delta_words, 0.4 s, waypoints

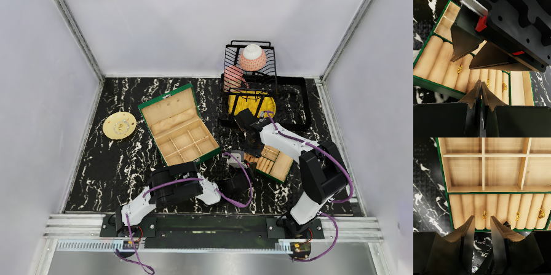R 172 901 447, 16 94 30, 88 1 -48, 22. L 183 912 407, 46 16 87, 77 -57 -30, 0. Camera 951, -1 86 50, 100 1 0

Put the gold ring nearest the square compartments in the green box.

R right 3 down 2 near 1 tipnear 1 close 1 L left 6 down 14 near 2 tipnear 1 cw 1 tipleft 3
